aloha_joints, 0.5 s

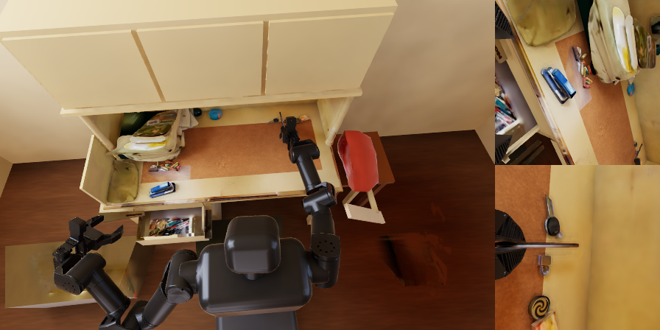R joints -59 -14 31 -42 -36 33 -4, 782 -247 34, 83 5 -56, 7 -100 1, 6. L joints 25 35 75 -122 4 51 -97, 262 550 214, 71 -39 -58, -48 -88 1, 94. Camera -100 8 1306, 46 -2 -89, -8 -100 -2
[0.437, 0.612, 1.308, -2.127, 0.064, 0.883, -1.696, 1.00, -1.025, -0.252, 0.541, -0.727, -0.621, 0.585, -0.067, 0.06]

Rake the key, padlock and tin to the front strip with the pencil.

[0.437, 0.612, 1.308, -2.127, 0.064, 0.883, -1.696, 1.00, -1.039, -0.239, 0.553, -0.652, -0.606, 0.541, -0.026, 0.00]
